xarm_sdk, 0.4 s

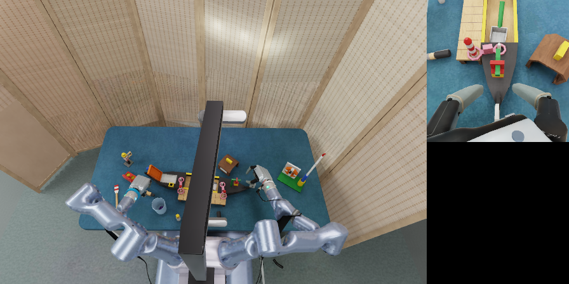R 378 -223 178, 4 66 -75, 100 -8 -3, 36, tips 3 70 132, 5 128 139, -7 87 84, -25 86 81, -44 91 80. L 336 330 61, -2 -7 -100, 97 -23 0, 34, tips -1 66 136, 1 123 144, 11 83 87, 29 83 82, 48 89 80. Camera -164 -31 1333, 55 0 -83, 2 -100 2
right.set_servo_cartesian([377.9, -222.6, 178.3, -178.1, -41.0, 83.9])
right.set_gripper_position(307)
right.move_thumb(3.1, 70.2, 132.0)
right.move_index(5.1, 128.5, 139.2)
right.move_middle(-6.9, 86.8, 83.7)
right.move_ring(-25.1, 86.3, 80.8)
right.move_little(-44.3, 90.8, 80.2)
left.set_servo_cartesian([336.5, 329.7, 61.4, 179.9, 4.3, 76.8])
left.set_gripper_position(296)
left.move_thumb(-0.6, 65.6, 136.4)
left.move_index(0.9, 122.7, 144.1)
left.move_middle(11.1, 82.8, 86.9)
left.move_ring(29.0, 83.5, 82.3)
left.move_little(47.8, 89.5, 80.0)

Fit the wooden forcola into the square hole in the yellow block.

right.set_servo_cartesian([378.0, -222.6, 178.4, -178.2, -40.9, 83.9])
right.set_gripper_position(339)
right.move_thumb(3.0, 70.4, 132.0)
right.move_index(5.1, 128.1, 139.1)
left.set_servo_cartesian([337.4, 339.8, 60.9, 180.2, 16.0, 76.1])
left.set_gripper_position(349)
left.move_thumb(-0.6, 66.4, 136.2)
